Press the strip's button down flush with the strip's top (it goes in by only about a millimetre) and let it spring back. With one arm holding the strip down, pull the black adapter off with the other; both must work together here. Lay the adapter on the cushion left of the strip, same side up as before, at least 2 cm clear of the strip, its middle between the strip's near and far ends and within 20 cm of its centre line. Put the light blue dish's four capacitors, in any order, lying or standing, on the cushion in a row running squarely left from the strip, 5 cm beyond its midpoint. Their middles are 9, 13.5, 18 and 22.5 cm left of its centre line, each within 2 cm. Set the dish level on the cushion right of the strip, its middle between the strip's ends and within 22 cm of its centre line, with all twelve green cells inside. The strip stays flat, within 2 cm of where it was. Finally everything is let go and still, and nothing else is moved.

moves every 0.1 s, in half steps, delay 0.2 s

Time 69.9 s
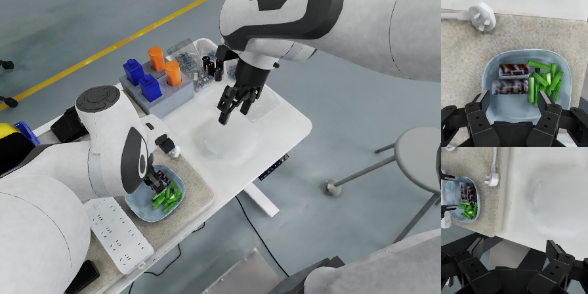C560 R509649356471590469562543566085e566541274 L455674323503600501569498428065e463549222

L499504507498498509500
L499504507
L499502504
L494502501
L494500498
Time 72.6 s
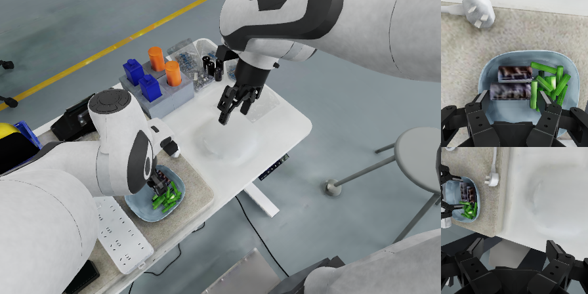C560 R509649356471590469562543566085e566541274 L455678323500600498570499429065e463551225

L500504503
hold
hold
hold
hold
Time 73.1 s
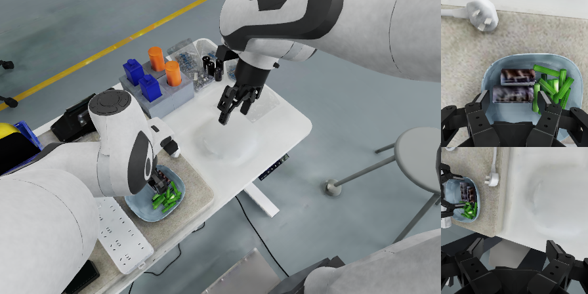C560 R509649356471590469562543566085e566541274 L455679325500600500570500429065e463552226

L501500498500500500460
L501500498500500500460
L500500497500500500460
L500500497500500500460
L500500497500500500460
L500500497500500500460
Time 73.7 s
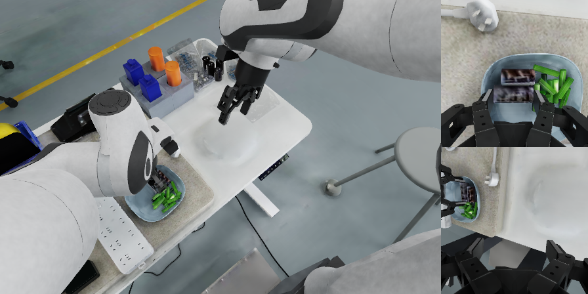C560 R509649356471590469562543566085e566541274 L455679325500600500570500429053e463552226

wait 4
L500486497
L500472497
L495450493
L492428491
L478418476
L468416463
L451436446
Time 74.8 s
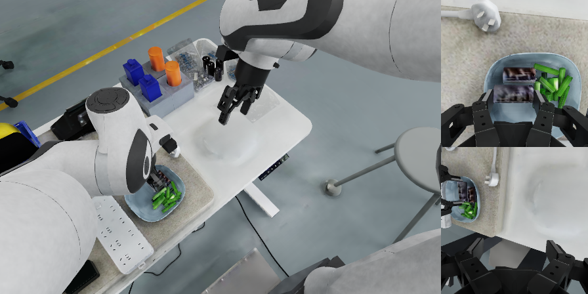C560 R509649356471590469562543566085e566541274 L454676325500600501571501429053e463551224

L439458429
L449476435497506498490
L447486431497506498490
L447486431500506497490
L441484429500506497490
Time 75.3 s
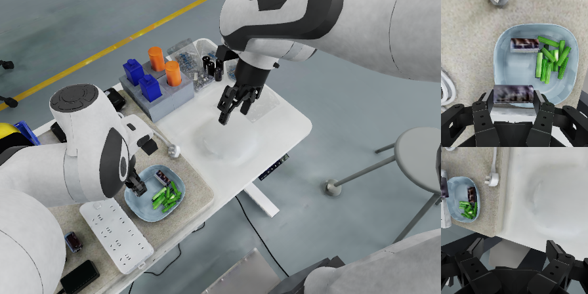C560 R509649356471590469562543566085e566541274 L445668319499600500572501430053e464547216

L456482443501506498490
L452480442501506498490
L450480441504506498490
L442482434504506498490
L453484443504504498490
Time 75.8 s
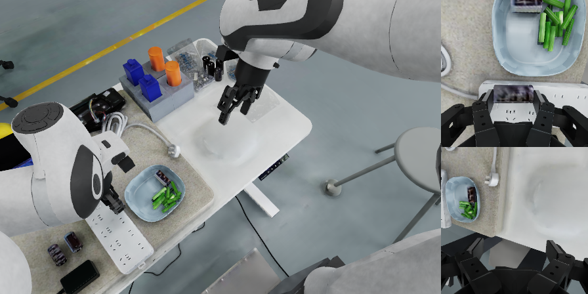C560 R509649356471590469562543566085e566541274 L434669307499600498571499430053e463544211

L450484441
L448482439502506497490
L442482434501506498490
L453482446503506500490
L450482443503506500490
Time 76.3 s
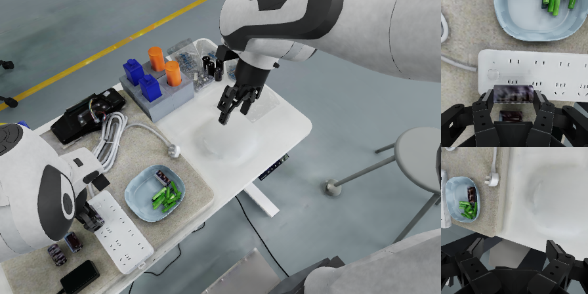C560 R509649356471590469562543566085e566541274 L423669297500600499571499430053e463543205

L449484442504506498490
L442484434504506498490
L453484446504506498490
L450484443503506500490
L450484443503506500490
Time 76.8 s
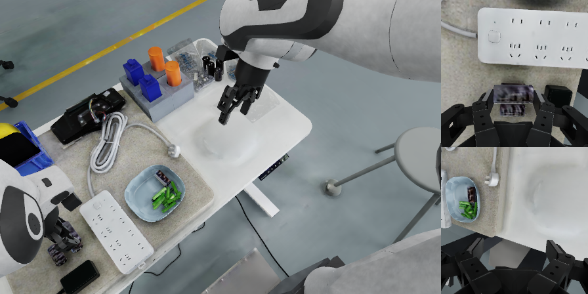C560 R509649356471590469562543566085e566541274 L412669287500600499571499430053e462542201

L448484444503506500490
L443488440503506500490
L443492440503506500490
L463492456503506500490
L476510469503506500490
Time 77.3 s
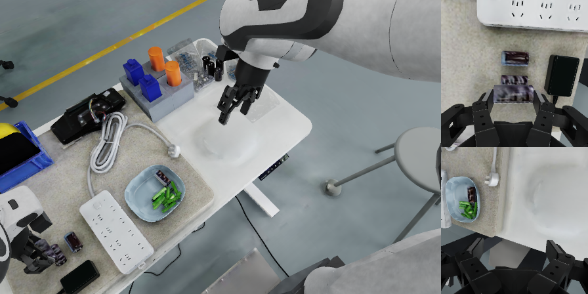C560 R509649356471590469562543566085e566541274 L402669278500600499571499430053e461541199

L488522480503506500490
L491530485503506500490
L493526489501506498490
L491528495501506498490
L490526500501506498490
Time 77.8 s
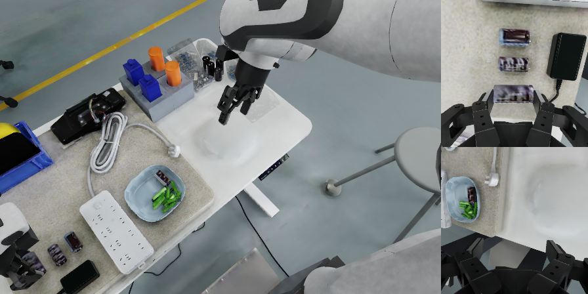C560 R509649356471590469562543566085e566541274 L396672271500600500571500430053e460541198

L490526500
L492526501
L492520501
L493518502
L493518502
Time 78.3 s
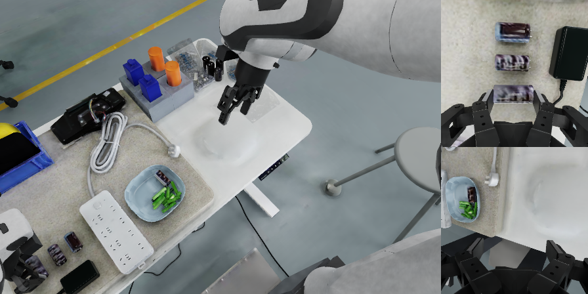C560 R509649356471590469562543566085e566541274 L396676270499600500571500429053e458542200

L495518503
L495514503
L495510503
L495506503
L495504503
